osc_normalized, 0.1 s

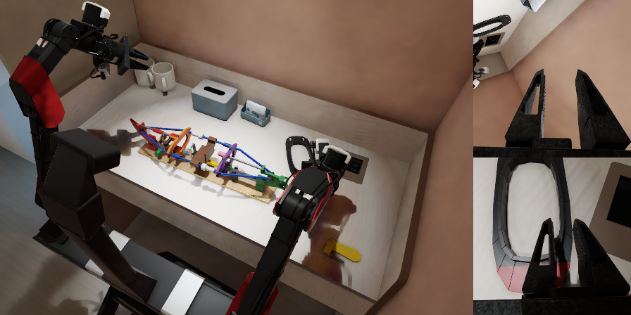R 548 -277 45, 76 43 -50, 49 -87 1, 16. L 402 250 320, 69 -42 -59, 70 58 41, 24. Camera -192 -428 854, 57 35 -74, 52 -85 0

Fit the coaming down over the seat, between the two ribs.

[0.011, 0.005, -0.010, 0.000, 0.000, 0.000, 0.67, 0.000, 0.000, 0.000, 0.000, 0.000, 0.000, 0.53]
